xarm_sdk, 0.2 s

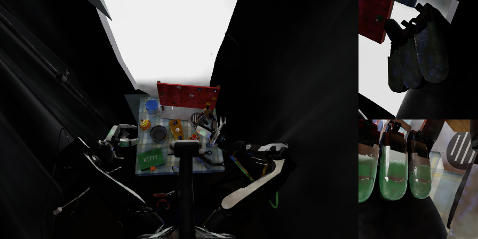R 514 -134 115, 87 -5 -48, -8 -100 -3, 29, tips 49 104 68, 59 57 79, 27 85 -5, 45 78 -12, 57 81 -32. L 367 250 160, 36 -92 13, 92 33 -21, 64, tips 34 -118 75, 39 -30 84, 18 -76 6, 34 -76 -8, 48 -75 -21. Camera -30 3 1076, 47 2 -88, 1 -100 -1
right.set_servo_cartesian([514.3, -133.7, 114.7, -176.0, -61.1, -8.1])
right.set_gripper_position(257)
right.move_thumb(49.5, 104.4, 68.5)
right.move_index(59.0, 57.4, 79.5)
right.move_middle(27.1, 84.9, -4.5)
right.move_ring(45.1, 78.2, -12.1)
right.move_little(56.7, 80.5, -31.7)
left.set_servo_cartesian([366.5, 250.2, 160.2, -59.1, 75.9, -128.6])
left.set_gripper_position(576)
left.move_thumb(34.3, -117.9, 75.0)
left.move_index(38.9, -30.0, 83.9)
left.move_middle(18.4, -76.0, 5.5)
left.move_ring(33.6, -75.6, -7.8)
left.move_little(48.5, -75.3, -21.1)

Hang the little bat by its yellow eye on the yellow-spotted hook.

right.set_servo_cartesian([512.3, -159.2, 108.1, -175.9, -61.9, -8.5])
right.set_gripper_position(0)
right.move_thumb(49.5, 104.6, 68.5)
left.set_servo_cartesian([367.8, 240.9, 153.2, -86.7, 82.9, -158.3])
left.set_gripper_position(484)
left.move_thumb(34.9, -115.3, 74.9)
left.move_index(39.2, -32.7, 83.5)
